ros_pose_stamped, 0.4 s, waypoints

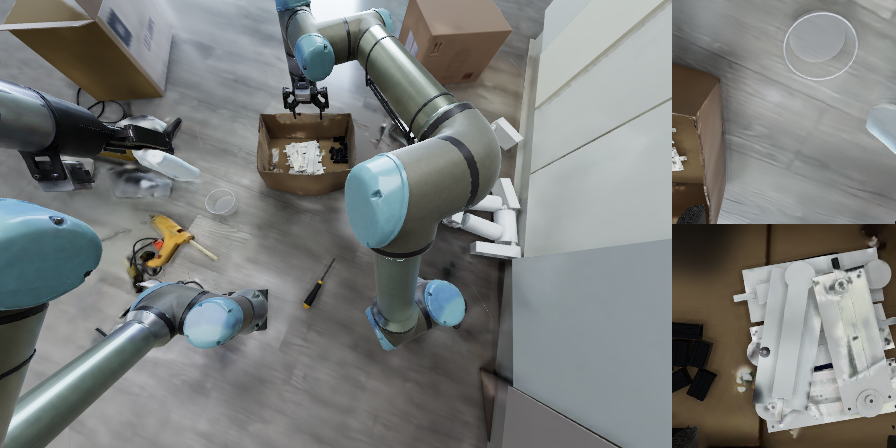R 657 44 219, 0 0 -100, 1 100 0, 87. L 372 367 423, 46 1 -89, -2 100 1, 88. Camera 76 6 771, 29 -6 -96, -7 -100 4
right_pose: {position: {x: 0.6569, y: 0.0437, z: 0.2194}, orientation: {x: -0.007, y: -1.000, z: 0.000, w: 0.002}}
right_gripper: {position: 0.0872}
left_pose: {position: {x: 0.3724, y: 0.3671, z: 0.4227}, orientation: {x: -0.007, y: 0.971, z: 0.006, w: 0.239}}
left_gripper: {position: 0.0876}

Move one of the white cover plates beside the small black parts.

right_pose: {position: {x: 0.6371, y: 0.1197, z: 0.0781}, orientation: {x: 0.126, y: -0.992, z: 0.000, w: 0.001}}
